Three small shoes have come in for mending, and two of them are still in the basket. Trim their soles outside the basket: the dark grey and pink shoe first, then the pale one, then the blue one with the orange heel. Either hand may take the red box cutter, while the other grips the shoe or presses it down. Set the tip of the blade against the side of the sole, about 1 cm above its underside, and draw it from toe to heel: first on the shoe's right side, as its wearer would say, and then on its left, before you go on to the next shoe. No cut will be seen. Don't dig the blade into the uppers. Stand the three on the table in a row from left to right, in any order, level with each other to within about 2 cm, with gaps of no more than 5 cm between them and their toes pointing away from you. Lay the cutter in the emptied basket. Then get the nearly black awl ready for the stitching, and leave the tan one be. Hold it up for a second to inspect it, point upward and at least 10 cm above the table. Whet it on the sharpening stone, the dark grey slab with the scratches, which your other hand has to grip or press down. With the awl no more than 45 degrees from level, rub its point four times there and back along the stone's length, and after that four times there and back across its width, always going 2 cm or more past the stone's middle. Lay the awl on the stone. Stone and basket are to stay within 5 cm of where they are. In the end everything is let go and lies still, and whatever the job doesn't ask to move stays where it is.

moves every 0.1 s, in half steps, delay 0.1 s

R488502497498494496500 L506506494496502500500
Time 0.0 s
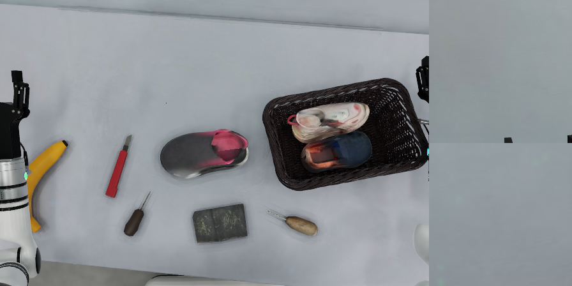C575 R604681338511500599599505489062e573642225 L403658322496464593599486499063e425641226

R473502492494488494500 L509512487490502503500
R449502481485478487500e494520430 L521534475478502505500e576528425
R432502472481470479500 L532552462472504506500
R426478466478464475500 L530570462472504508500
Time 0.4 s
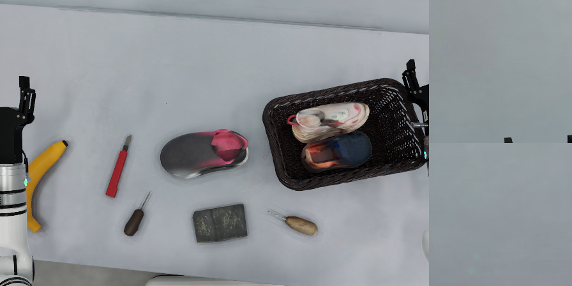C575 R594681336497507600600499503062e575643217 L407660320501473596599489496063e433645216

R426454466476458475500 L522586463473502510500e496500440
R430428466478456471500 L530586472473502512500
R432424468478456469500 L533578478473504512500
R422430467482452467468 L536562468465504510473
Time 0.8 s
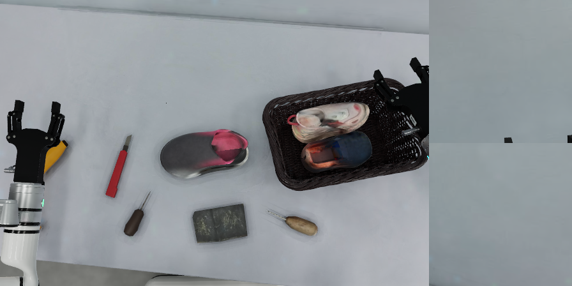C575 R572669329466529589592490538062e594632206 L416678314506495600600497493063e433644199

R412444465482450465468 L542548459458504508473
R400458464482450465480e595340584 L528542440454502507483
R394464466484450465495e558342607 L522542435452502509500
R394478470484452467500 L518540429455506511500
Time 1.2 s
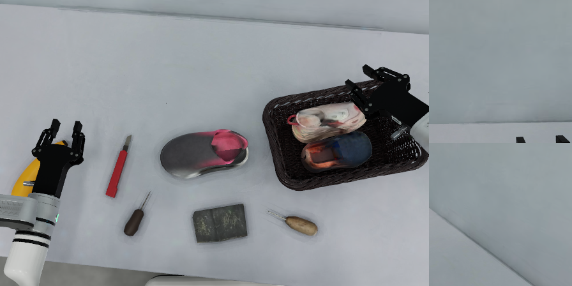C575 R553663321448548570573483566031e613608215 L426686307511522597599497490037e431640184

R390488473486452467500 L512540425455510511500e355422455
R400522474486458471500 L508536427461510512500e343416491
R413548481488464475500 L506532434467512514500
R427582480487470479500 L509528443471510510500
